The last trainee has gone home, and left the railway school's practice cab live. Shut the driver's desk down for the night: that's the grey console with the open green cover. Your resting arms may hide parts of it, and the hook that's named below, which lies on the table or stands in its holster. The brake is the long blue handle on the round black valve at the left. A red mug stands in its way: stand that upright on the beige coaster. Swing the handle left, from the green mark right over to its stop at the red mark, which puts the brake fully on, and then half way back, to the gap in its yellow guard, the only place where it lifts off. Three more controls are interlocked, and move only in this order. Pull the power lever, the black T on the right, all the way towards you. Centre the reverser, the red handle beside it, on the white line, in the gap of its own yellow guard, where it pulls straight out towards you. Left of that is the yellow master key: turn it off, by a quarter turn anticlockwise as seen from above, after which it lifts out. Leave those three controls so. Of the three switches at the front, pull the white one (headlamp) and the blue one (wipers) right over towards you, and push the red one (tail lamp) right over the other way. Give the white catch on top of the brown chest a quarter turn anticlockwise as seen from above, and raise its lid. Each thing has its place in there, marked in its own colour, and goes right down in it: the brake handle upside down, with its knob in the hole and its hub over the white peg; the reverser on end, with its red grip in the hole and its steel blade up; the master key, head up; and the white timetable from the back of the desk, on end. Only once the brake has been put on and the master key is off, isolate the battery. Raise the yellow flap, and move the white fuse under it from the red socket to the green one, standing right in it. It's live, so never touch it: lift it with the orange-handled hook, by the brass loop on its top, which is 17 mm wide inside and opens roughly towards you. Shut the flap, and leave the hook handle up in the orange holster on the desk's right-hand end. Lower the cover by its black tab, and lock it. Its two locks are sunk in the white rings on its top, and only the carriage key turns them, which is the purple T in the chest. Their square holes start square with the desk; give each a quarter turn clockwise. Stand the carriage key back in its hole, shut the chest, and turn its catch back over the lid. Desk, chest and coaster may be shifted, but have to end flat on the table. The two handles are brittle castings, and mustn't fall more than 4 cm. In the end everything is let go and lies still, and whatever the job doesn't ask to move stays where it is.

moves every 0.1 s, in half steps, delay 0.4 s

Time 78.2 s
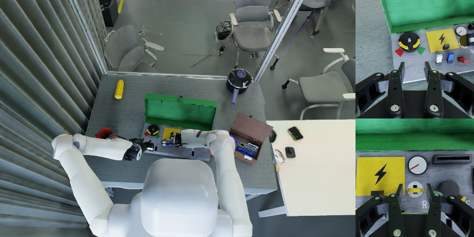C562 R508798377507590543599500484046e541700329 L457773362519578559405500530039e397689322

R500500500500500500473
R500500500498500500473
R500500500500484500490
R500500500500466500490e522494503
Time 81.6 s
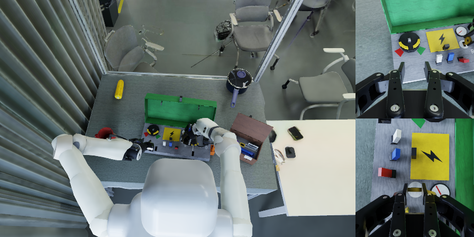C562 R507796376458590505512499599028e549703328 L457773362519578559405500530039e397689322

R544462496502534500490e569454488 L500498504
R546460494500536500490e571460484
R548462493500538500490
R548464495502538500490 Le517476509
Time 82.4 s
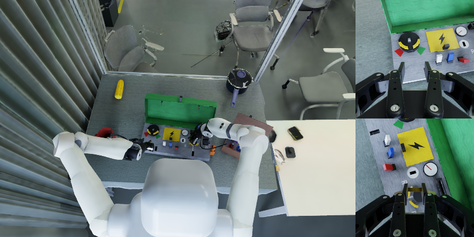C562 R519780373462590520546500589028e569684326 L457773362519578559405501530039e399686323

R566486496500538500490e555496471 Le517478509
R568488498500538500490e554502469 Le521476509
R570494498500538502490 L500496504
R570498498500538500490
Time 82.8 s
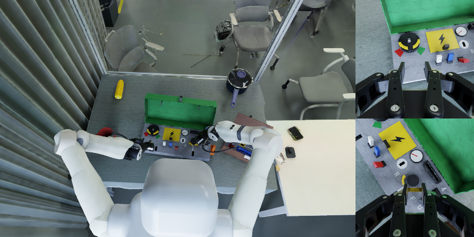C562 R531776371469590530569500572028e578678322 L457773363519578560405500530039e401684324

R574500500500540500490 L542516494496510500462
R574500500500538500490 L585534485492520502462
R576502500500538500490 L609544478490526505475e605514544
R574502500502538500490e538518470 L609546478490528505495e608514538
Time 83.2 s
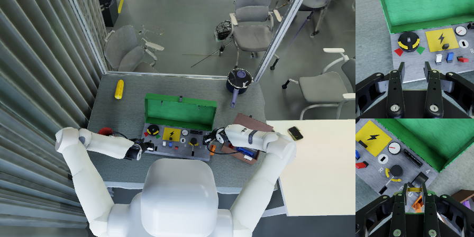C562 R545774371479590537587500550028e588678316 L458773362519578559405500530039e404682326

R574504500502538500490e536520468 L601546479492524504500
R576506496500540502490 L593548479492520504500
R578504500500540500490 L577550478494512502500
R578502502500538500490 L563546481498506500500
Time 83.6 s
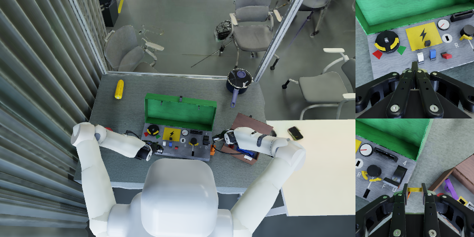C562 R560774371490590542597499524028e595679311 L474779360525581552410500543000e417685331

R578502502500538500490 L545542482
R578502500500540500490 L535534486
R578504500502540500490 L518520491
R578506502502538498490e517524481 L504508494
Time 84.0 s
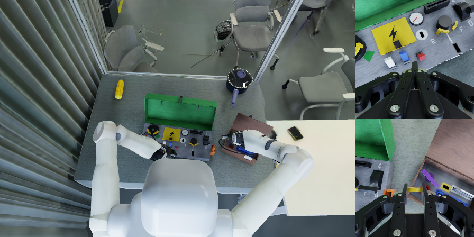C562 R576775370502590543600500495028e601682305 L491788356529584546415500553000e433691335

R566530500500532498490e508538492 L498500500
R554556497500528500490
R528572495498514500490
R506576498 Le512488501
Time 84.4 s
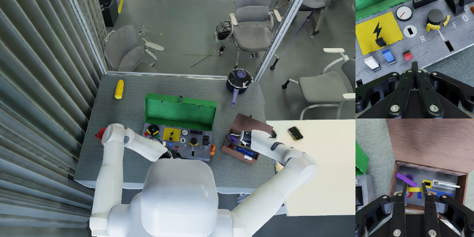C562 R591776370514590541595500468028e604685302 L497794354529584545416501554000e439697335

R498564498 Le512490501
R500550498
R500526500
R498508500
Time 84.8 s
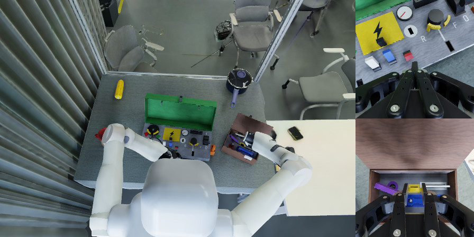C562 R600786370520590539589500454028e604693302 L497794354529584545415501553000e439697335

hold
R498498504
hold
hold
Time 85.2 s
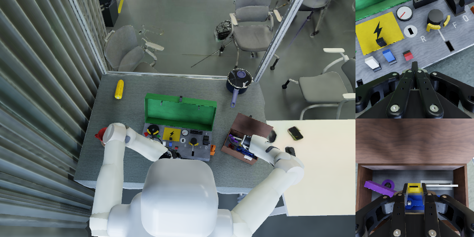C562 R600795369520590538589499454028e601698304 L497794354529584545416501554000e440696335

hold
hold
R500502502498500506490
R500502502495500512490
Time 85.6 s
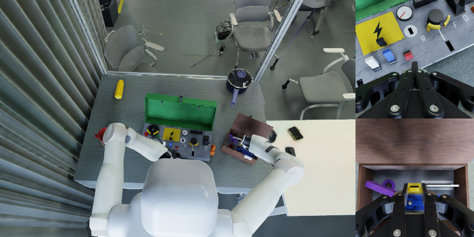C562 R600795370520590538589500454028e601698304 L497794354529584545416501554000e440696335

R500506500494500508490
R502510500
R498514498
R500514496
R498514498
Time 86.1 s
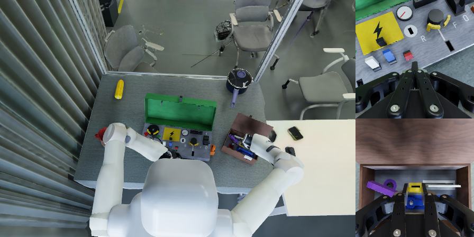C562 R600795370516592536589503454028e601699305 L497794354529584545416501554000e440696335

R500516500
R498512500
R498512498
R498514498
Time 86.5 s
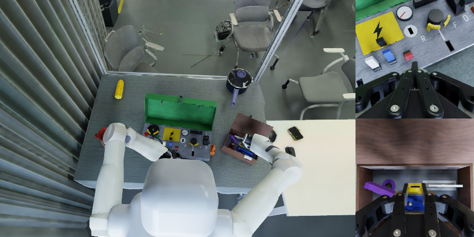C562 R600797370515592535589503454028e600700305 L497794354529584545416501554000e440696335

R500512498
R500512498
R500514498
R498512498
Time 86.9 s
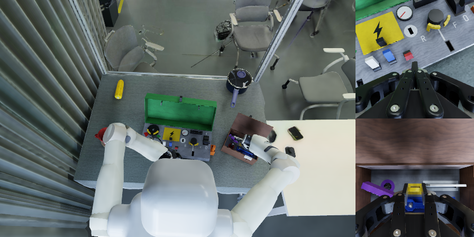C562 R600799370515592536589503454028e599701306 L497794354529584545416501554000e440696335

R498508500
R498504500
R500500500
hold
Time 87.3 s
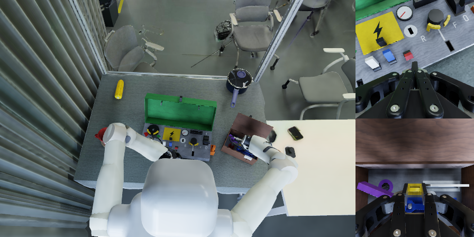C562 R600802370515592536589503454028e599703306 L497794354529584545416501554000e440696335

hold
hold
R500500500500500500514 L500522500
R500500500500500500506 L500544502
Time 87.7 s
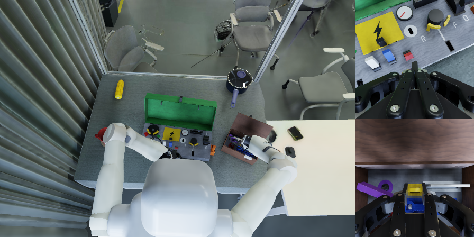C562 R600802370515592536589503454028e598703306 L497794354529584545416501554000e441696335

R500456500 L500538506
R502410500 L503518516
R494390504506492500500 L506504530
R484396499508484500500 L506502536
R474422491510476499500 L504500538e498508498
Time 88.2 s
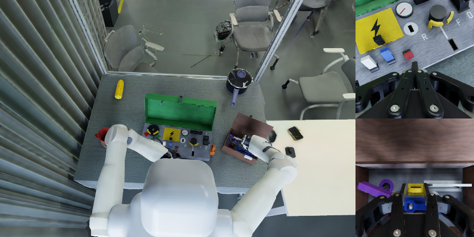C562 R600801370515592535589503454034e599702306 L497798355529584545415501553000e442699335

R467442490512468499500e530474456 L504500534e494510498
R463458486512466499500e528484458 L501502518
R463464484512468501500 L500502506
R461464486512466499500 L498476496
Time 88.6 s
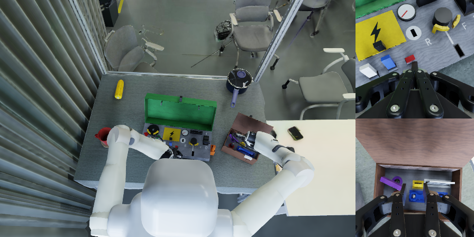C562 R597782369512591539592504462034e605690300 L498800360529585545416501554000e443700334

R463464486512466499500 L493450490
R461464484512466499500 L488448505504494498536
R463464484512468499500 L483462519506488498536e472486502
R461464484512468501500 L476476533506478498527
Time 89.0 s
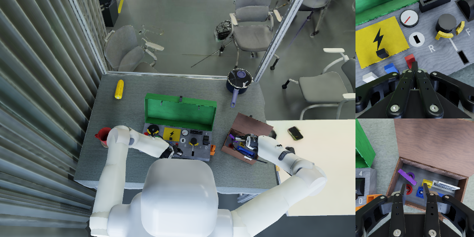C562 R590773367502587548599505487034e610685293 L499799363529585545416501554000e442700334

R463464484512466499500 L472484544506472496508
R463464484510466499500 L472492544506470496500
R461464484510466499500 L472494542506472498500
R467468488510470499500 L482506531504476498500
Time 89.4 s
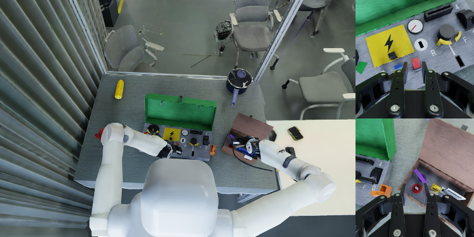C562 R581766364490583555599504513034e613682287 L496791365527583549412500548032e438696335

R471472488510474499500e509506475 L487518527504478498500
R484484493506488500500e507508484 L497530514502480500500e528520498
R496498494 L500534508500482500500e536518498
L504520506500494500500
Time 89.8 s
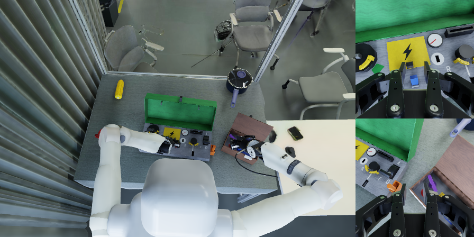C562 R574759360476579557593501538034e615680282 L491789373518580557405500530036e436698334

L500508500
hold
hold
hold
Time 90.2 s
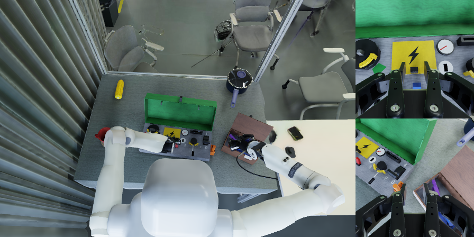C562 R571756359472577557589499545034e616681279 L490793377511579560401501517036e439702334

hold
L500514502
L500528504
L500536502
L502536502
L502522500498500500474
L502510498498500500474
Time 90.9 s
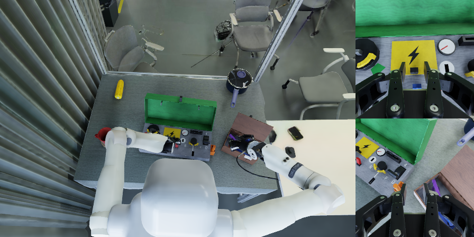C562 R571756359472577557589500545034e616681279 L490795378511579560401501517036e440704334

L500502502500500500484
L502502500500500500493
L502500500500500500493
L502500500500500500493
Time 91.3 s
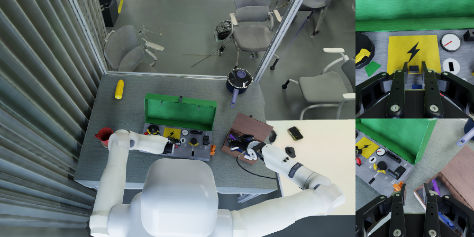C562 R571756359472577557589500545034e616681279 L490801378511579560401501517022e442708333

L505474512
L505448526
L508438542
L511440551
Re500500500 L508462540e504478504
L508468546506500498490
